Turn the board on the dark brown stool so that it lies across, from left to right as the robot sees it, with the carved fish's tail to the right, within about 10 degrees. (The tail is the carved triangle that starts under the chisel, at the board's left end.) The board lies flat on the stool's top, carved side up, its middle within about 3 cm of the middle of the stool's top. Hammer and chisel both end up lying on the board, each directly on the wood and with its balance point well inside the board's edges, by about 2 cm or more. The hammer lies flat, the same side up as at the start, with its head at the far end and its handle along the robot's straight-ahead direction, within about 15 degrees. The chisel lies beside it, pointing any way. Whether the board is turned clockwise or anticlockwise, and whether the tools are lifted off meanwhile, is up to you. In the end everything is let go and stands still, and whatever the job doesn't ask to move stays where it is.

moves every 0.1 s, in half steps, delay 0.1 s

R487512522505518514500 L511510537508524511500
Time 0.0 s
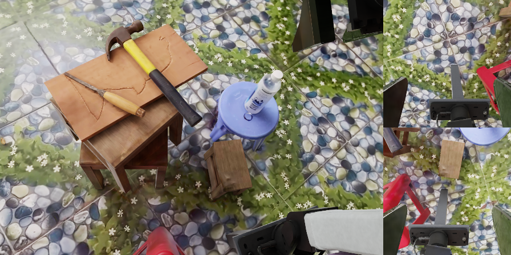C566 R558576319484590541595504530087 L396568262483587546594500535087

R471524545512536526500 L520522576520550523500
R461566562495558534493 L536562611511576527493
R455588569483574538493 L545584629506592528493
R454594572474588535492 L554588637506598531490
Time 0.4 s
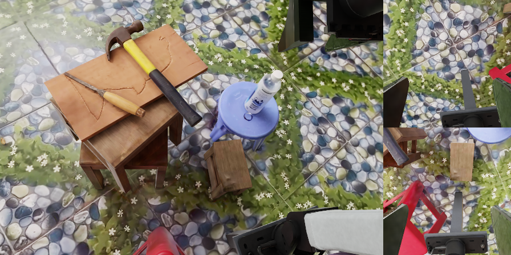C566 R555585324484590540598512512083 L401576270489587548599506513083

R456606574463594531500 L556600641504600532494
R453604571463598528493 L560598635507600532492
R455598567465602524495 L560590633511600532495
R454594565470604520493 L562590631515598529493
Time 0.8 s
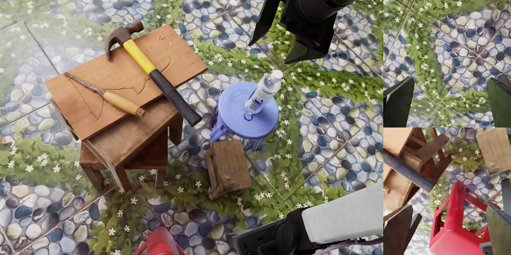C566 R548602334486595528591523467074 L411594288501588547591518464073

R452596566472606519500 L562594629515596529495
R453592571476608515493 L566588633517596530492
R453588573480610513500 L567580638522594529495
R454588572480610510493 L567580635521592527492
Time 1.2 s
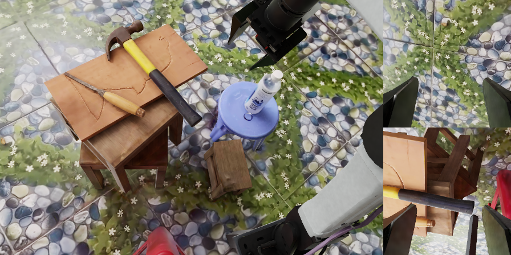C566 R542618344490598517562519424066 L421612305511588546563530428064

R456588571480610507500 L568578637522592526495
R459584566482604503494 L565570629523586523493
R463580558484598499500 L564568617520580520500
R473558538485576496500 L551548587515562514500
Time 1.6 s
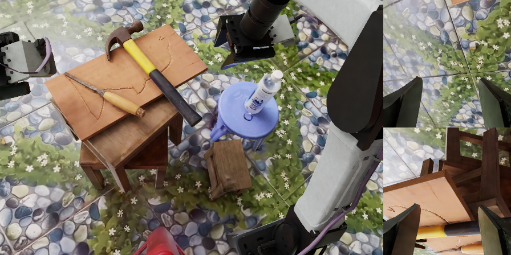C566 R537635354495599509517510402058 L430629321518588543524539411055

R481538522486556495500 L539530565513546510500
R493516510492534496500 L526506538511530504500
R502506499494520495500 L518494527508520501500
R504500489493510498500 L508490511504510499500
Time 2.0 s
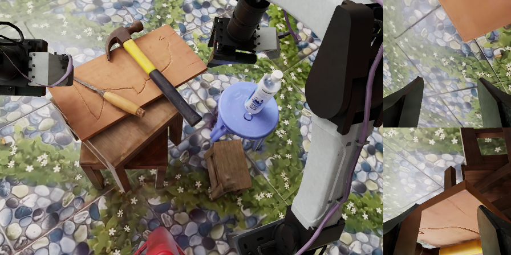C566 R534641359497600506492506401057 L433636328521588542503542410054

R504494485493504498500 L503490500499504498500
R504494485494502499500 L503492498
R504494485493502498500 L504492499
R502494483492502499500 L506492498
R502494483493502498500 L506492498
R504494485493502498500 L504492499
R504494485492502499500 L504492499
R504494485493502498500 L506492498
R502494483493502498500 L507492500
R502494483493502498500 L506492498
R504494485492502499500 L506492498
R504494485492502499500 L506492498
R504494485493502498500 L506492498
R502494483493502498500 L506492498
R504494485493502498500 L506494498
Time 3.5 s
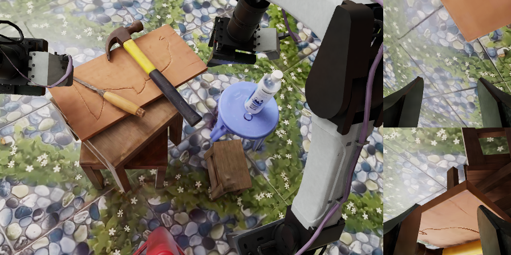C566 R534641359497600506490506401057 L433635329521588543502543410054

R502496483492502499500 L506496498
R504494485493502498500 L503500498
R504494485493502498500 L503500498
R504494485493502498500 L504500499
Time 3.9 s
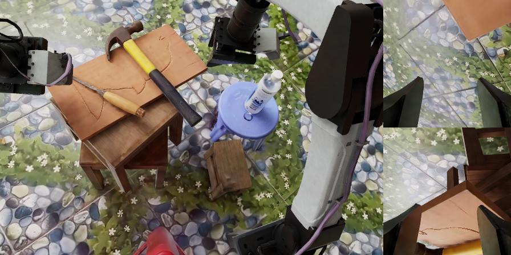C566 R534641359497600506490506401057 L433634329522588542502543410054

R504494485493502498500 L504500499
R504494485493502498500 L504502499
R504494485494502499500 L503502498
R502494486494502499500 L503502498
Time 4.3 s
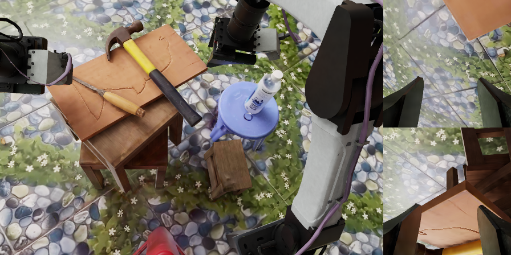C566 R534641359497600506489505401057 L433634329522588542502543410054

R500494490 L504502499
R501494492 L504502499
R500494493 L503502498
R500494493 L503502498
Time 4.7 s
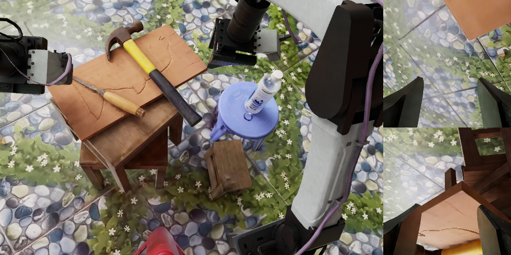C566 R535641358498600505489504401057 L433634329522588542502543410054

R500494493 L503502498
R503526498 L504536489487506510500
R508558501500504500500 L503570480473510521500
R511580492494504499500 L504588485470512523500
R511592484493504498500 L508600484467514523500
R491574494497498500495 L506580478472508516500
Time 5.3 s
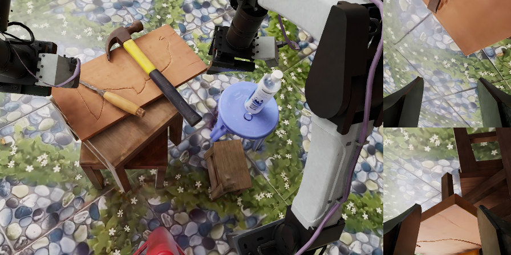C566 R535647356498600502488502401057 L435641330520592535496536407054

R473558501498494501495 L500554480480500513500
R463536501497492500487 L498520481487496510490
R456522491494490499490 L498502484490496507490
R446508495498488501488 L499492488495496506489
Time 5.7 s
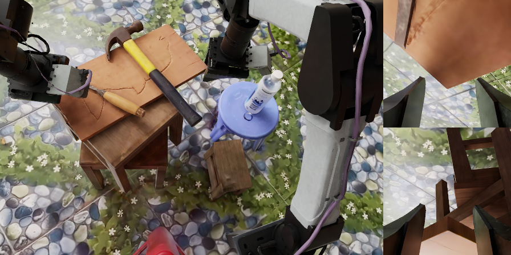C566 R533653354499600500490500400046 L437647329518595527492529405048

R444500495500488503493 L497484490498494507494
R428500492499484506495 L495488486495492506494
R407500493500480510495 L495486484494492505500
R400502493501480514500 L501498462482486499500
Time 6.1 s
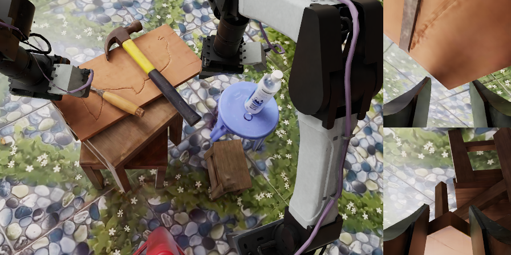C566 R531653356504600502493502400040 L438646328518595526491528404038

R400504490503480518500 L510512440470482493500
R405506494504478522500 L523516418458474487500
R407506503507474522500 L532520400448468484500
R406504518512462526500 L543512387447458483500
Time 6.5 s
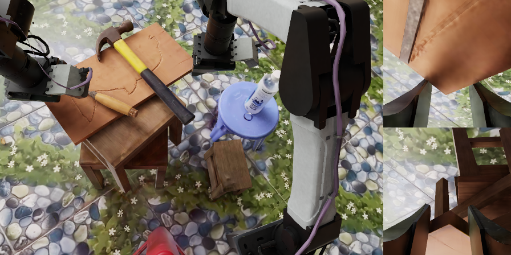C566 R526653357506600505497505400038 L437645323516597518499518402038

R407504533518452527500 L551508376448450484500
R397502546526436528500 L570512377460442483500
R385500560532424529500 L590514377470436483500
R371500565539416528500 L605514368475430487500
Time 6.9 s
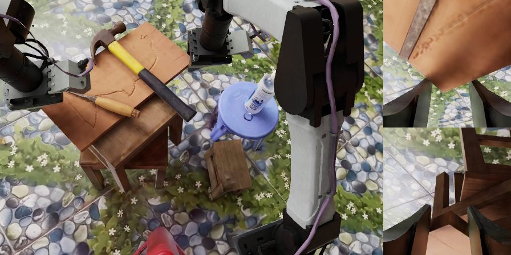C566 R522652362502599511512511401038 L440644315517598511523508403038

R361502562542410526500 L609514375483426490500
R352504549544406522500 L618514381487422490500
R343504538545402516500 L621514388488418491500
R334506526547398512495 L628512398490414490500
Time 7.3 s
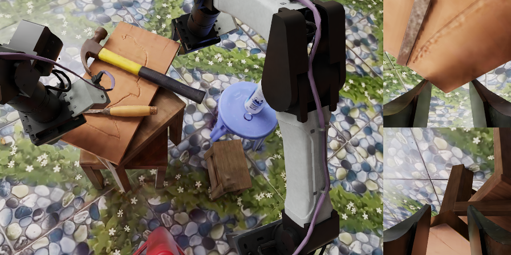C566 R510651374492595529543530415037 L452644298513599510553502415038

R327508513548394507495 L630510409492412489500
R322510500550390503495 L633514427493406490500
R318518488552386496500 L633518444494400492500
R319522469553384487500 L619516448487394500500
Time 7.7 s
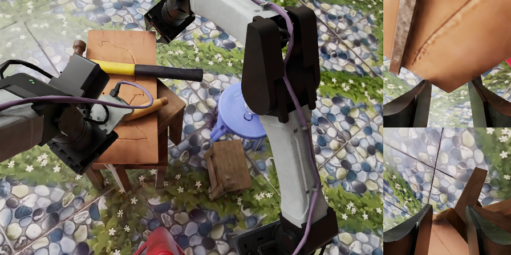C566 R491649380478586546573546450034 L470644285508599510581499441038

R325528457553384480500 L602518446479390506500
R345542437547394477500 L583518454476394511500
R361560419539404473500 L567520459474398515500
R377542410533418480500 L554520459475414517500
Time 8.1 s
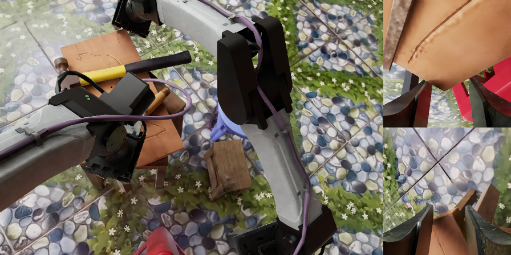C566 R471647378464576554590543501033 L487644280505600506598496483038

R386524406529428485500 L543522457476426515500
R402530401520440490500 L532522456480440513500
R414532392514446492500 L522518456480448513500
R419532386508450494500 L509510456484456512500
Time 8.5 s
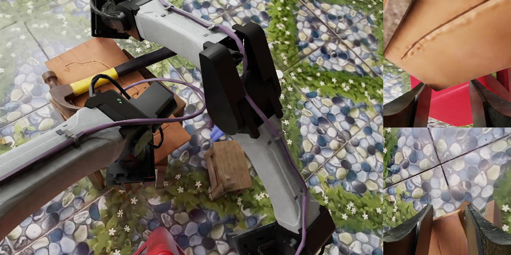C566 R459646373455568558590533530033 L495646277501600499599500515038

R422536381502452493500 L499506453485462514500
R431540382497456492500 L497502457488470511500
R439544383494458492500 L496498458492474509500
R447546387490462493500 L495498466496478508500
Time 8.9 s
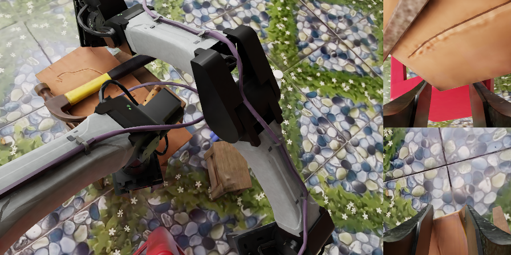C566 R452645366450564559586528542033 L498647274499600496596502529038

R455548391486464491500 L497496477502482506500
R474568412481470484500 L501488484510488503500
R490588430474476479500 L501484492516492501500
R500580457474480479500 L495472494518494501500
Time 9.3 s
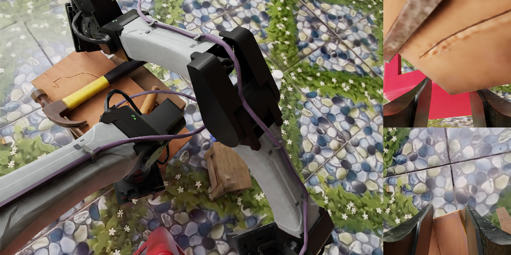C566 R450645363448563558584526547033 L498648270498600494594504535038

R508572481476484478500 L489464496522496503500
R515546494480486483500 L452446483516494508500
R520520507483490488500 L421434469510490513500
R514500509490490493500 L418436472507490512500
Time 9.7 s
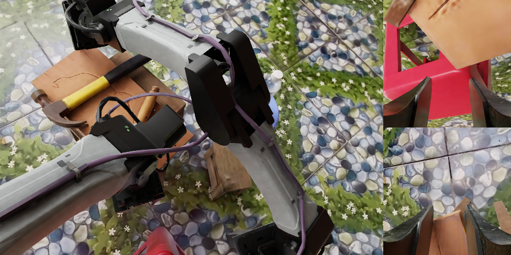C566 R450645363451569553585524548032 L497643267499600499594501534038

R512484516495492496500 L423446478504490512500
R509490516499494498500 L439470486501490512500
R504502515 L450490487500492513500
R494506509501494504500 L468502491500494510500
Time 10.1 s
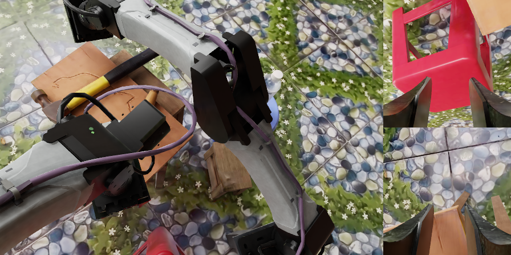C566 R451641363452572550585524548032 L492635266500600502593499537038

R484498509503492510500 L483504498500496507500
R483496510506492511500 L483504498500496507500
R484496512506494511500 L483502498500496507500
R486496515507494510500 L483502498500496507500
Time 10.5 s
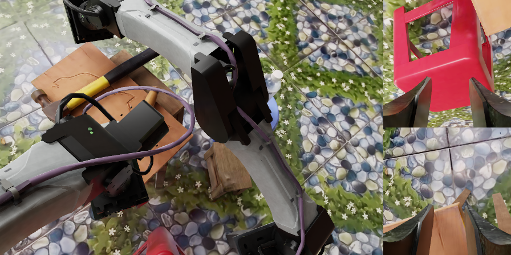C566 R451641363451573549584524548032 L491635265500600501593499537038

R486496515506494508500 L483502498500496507500
R486496515506494508500 L483502498502496506500
R488496517506494508500 L483502498502496506500
R488496517507496510500 L483502498500496507500
R488496517507496510500 L483502498500496507500
R488496517506496508500 L483502498502496506500
R488496517506496508500 L483502498502496506500
R488496517506496508500 L483502498500496507500
R488496517507496510500 L483502498500496507500
R488496517507496510500 L483502498502496506500
R488496517506496508500 L483502498502496506500
R489498516506496508500 L483504498500496507500
R492498516506496508500 L483502498500496507500
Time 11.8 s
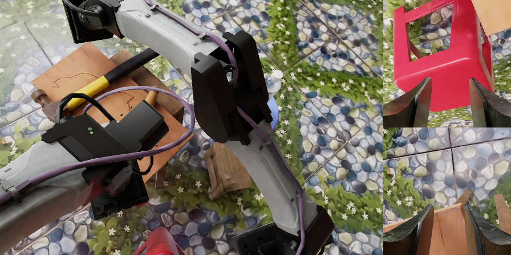C566 R451641362450572548583525549032 L491635265500600501593499537038

R492498516508496507500 L483502498500496507500
R492498516508496507500 L483502498500496507500
R492500516508496507500 L483502498502496506500
R492500516506498505500 L483502498502496506500
R492500516506498505500 L483502498500496507500
